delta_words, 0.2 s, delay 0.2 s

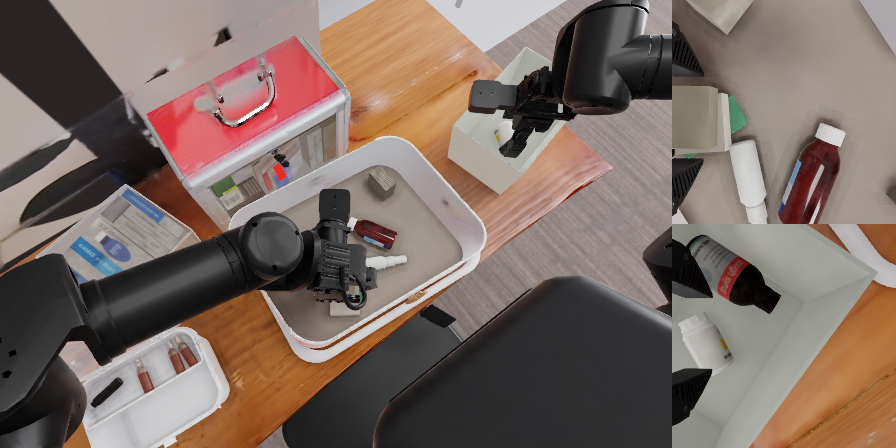R 374 722 470, 11 96 25, 14 -27 95, 68. L 10 737 144, 2 100 -1, 100 -2 -6, 74. Camera 821, 0 94 34, 100 0 0

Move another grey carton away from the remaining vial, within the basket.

R right 0 tipaway 0 open 1 L right 0 close 15
